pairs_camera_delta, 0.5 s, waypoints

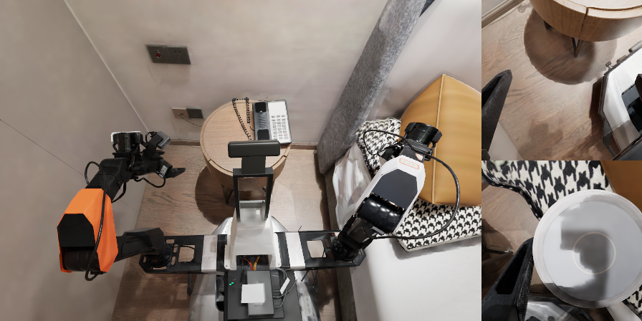R 516 -5 793, 37 2 93, 76 57 -32, 79. L -237 2 798, 41 -9 91, 79 54 -30, 101. Camera 992, -2 -47 -88

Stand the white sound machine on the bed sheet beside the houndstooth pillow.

R: position x=+55 y=+110 z=-60 rotation rx=+0.6 ry=+16.5 rz=+31.5 grip=-41 | L: position x=+0 y=+0 z=+0 rotation rx=+0.1 ry=+0.0 rz=+0.0 grip=+1
